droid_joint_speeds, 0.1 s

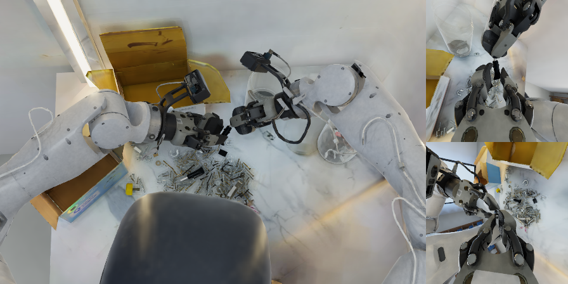R joints 13 -63 -28 -63 64 -20 62, 468 -21 220, -21 79 -58, 41 -47 -78, 5. L joints 38 -50 -35 -95 4 -17 -44, 441 6 204, 17 -86 -49, -78 -42 46, 16. Camera 89 -36 1273, 30 5 -95, 16 -99 0

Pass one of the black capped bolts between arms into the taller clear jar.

[0.00, 0.00, 0.00, 0.01, 0.01, 0.00, 0.00, 1.00, -0.01, -0.01, 0.00, 0.03, 0.00, -0.01, -0.01, 0.76]
